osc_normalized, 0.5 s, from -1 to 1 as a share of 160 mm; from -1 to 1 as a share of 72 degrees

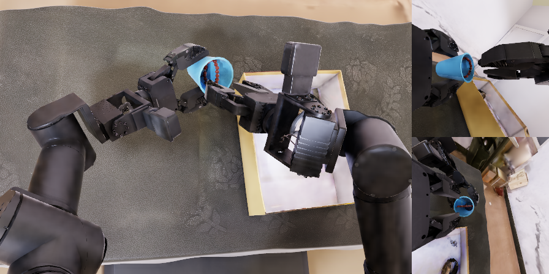R 423 26 201, 64 30 -71, 12 -95 -29, 45. L 491 39 134, 52 -85 -13, -65 -29 -71, 63. Camera 151 200 856, 25 -19 -95, -5 -98 18

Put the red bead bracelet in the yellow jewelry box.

[0.158, 0.053, -0.151, -0.020, -0.008, 0.029, 0.41, 0.000, 0.000, 0.000, 0.000, 0.000, 0.000, -0.24]
